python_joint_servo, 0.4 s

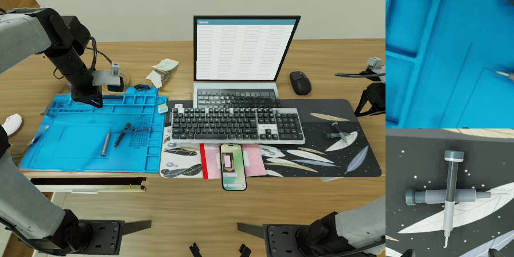R joints -30 114 102 -78 0 -35, 330 -488 128, 1 -1 -100, 9 -100 1, 37. L joints 0 115 97 -75 -1 71, 373 304 101, -3 1 -100, -94 -33 3, 19. Camera 56 -5 551, 45 2 -89, 2 -100 -1
right.servo_j([-0.518, 1.982, 1.777, -1.357, 0.003, -0.604])
right.gripper.move(0.037)
left.servo_j([0.008, 2.002, 1.697, -1.303, -0.014, 1.240])
left.gripper.move(0.019)

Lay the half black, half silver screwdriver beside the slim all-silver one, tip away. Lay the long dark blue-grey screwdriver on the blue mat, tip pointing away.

right.gripper.move(0.038)
left.servo_j([-0.121, 1.811, 1.547, -1.301, -0.006, 0.852])
left.gripper.move(0.018)
